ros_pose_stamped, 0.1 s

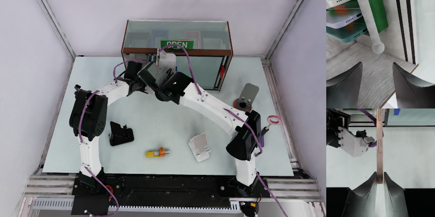R 348 15 255, 80 -3 -60, -3 -100 1, 9. L 524 156 84, 65 -25 -72, -66 27 -70, 43. Camera -169 6 955, 51 2 -86, 2 -100 -2
right_pose: {position: {x: 0.3475, y: 0.0155, z: 0.2554}, orientation: {x: 0.895, y: -0.012, z: 0.445, w: 0.011}}
right_gripper: {position: 0.0091}
left_pose: {position: {x: 0.5240, y: 0.1563, z: 0.0836}, orientation: {x: -0.518, y: 0.768, z: -0.310, w: 0.215}}
left_gripper: {position: 0.0431}

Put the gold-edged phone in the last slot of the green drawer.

right_pose: {position: {x: 0.3472, y: 0.0176, z: 0.2544}, orientation: {x: 0.896, y: -0.012, z: 0.443, w: 0.007}}
right_gripper: {position: 0.0000}
left_pose: {position: {x: 0.5411, y: 0.1497, z: 0.0667}, orientation: {x: -0.520, y: 0.766, z: -0.309, w: 0.217}}
left_gripper: {position: 0.0443}
